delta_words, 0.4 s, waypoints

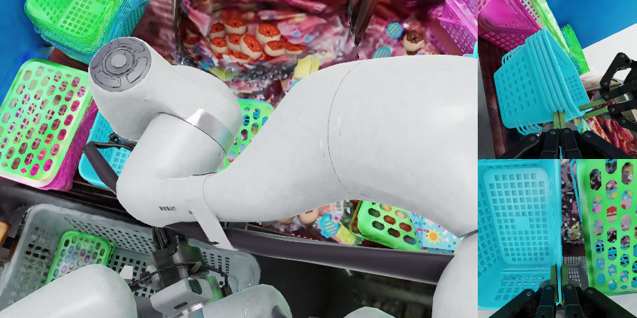R -129 827 252, -1 100 0, 97 0 -25, 7. L -145 858 196, -39 10 91, 35 -90 25, 0. Camera 954, 0 96 29, 100 0 0

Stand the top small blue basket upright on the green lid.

R right 4 up 18 near 6 ccw 1 close 6 L left 1 away 2 tipaway 0 open 1
